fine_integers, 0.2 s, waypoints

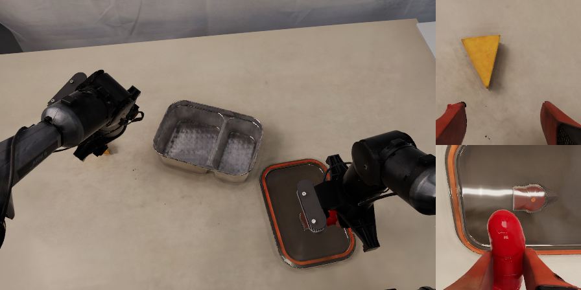R 179 -270 88, 0 -4 -100, 100 8 -1, 25. L 403 143 105, 37 22 -90, 74 -66 14, 62. Camera -14 -24 717, 50 -6 -86, -13 -99 0
17949,-26992,8841,21118,22971,-455,2479,40255,14289,10528,-27406,-12760,-6771,6185

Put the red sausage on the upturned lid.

18024,-26509,8842,20940,23040,-154,0,39978,16095,10044,-26547,-12984,-6462,6268
